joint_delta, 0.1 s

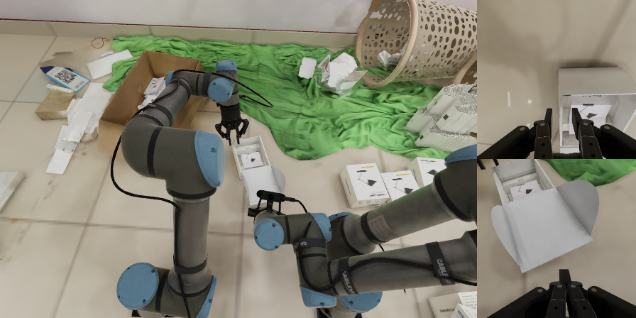R joints 3 -67 -150 -61 58 105, 265 -71 102, 55 -10 -83, -18 -98 -1, 1. L joints -98 -124 -77 -92 82 -19, 563 51 103, -39 -9 -91, 23 -97 0, 30. Camera -105 25 1048, 53 1 -85, 1 -100 0

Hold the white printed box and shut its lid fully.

R496484478542499492499 L500501495505500500499
